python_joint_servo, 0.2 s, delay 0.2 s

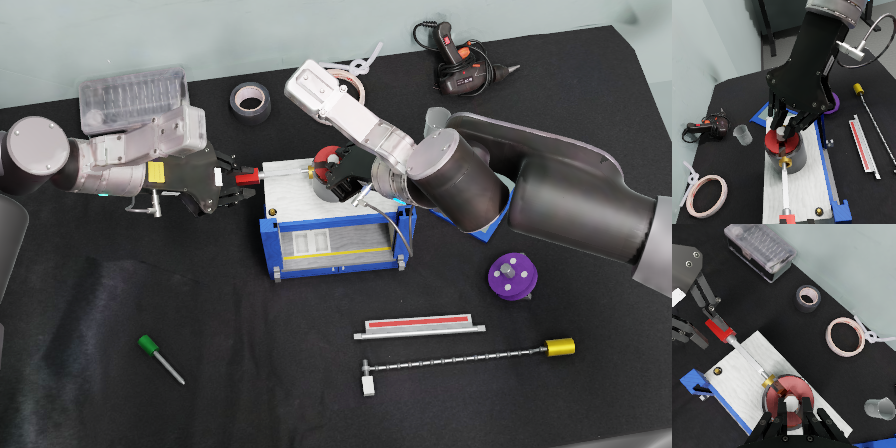R joints 92 30 -96 -90 100 43 -24, 566 -6 229, 56 35 -75, 66 -73 15, 12. L joints -71 35 70 -55 -35 -3 -70, 574 105 205, 10 -83 -55, -98 2 -21, 16. Camera 88 58 1110, 41 -6 -91, -14 -99 0
right.servo_j([1.602, 0.517, -1.670, -1.574, 1.743, 0.756, -0.427])
right.gripper.move(0.012)
left.servo_j([-1.234, 0.618, 1.217, -0.967, -0.618, -0.052, -1.221])
left.gripper.move(0.016)

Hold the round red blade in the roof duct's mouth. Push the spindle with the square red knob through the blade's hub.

right.servo_j([1.591, 0.519, -1.677, -1.577, 1.732, 0.745, -0.425])
right.gripper.move(0.000)
left.servo_j([-1.239, 0.611, 1.231, -0.982, -0.620, -0.039, -1.204])
left.gripper.move(0.000)
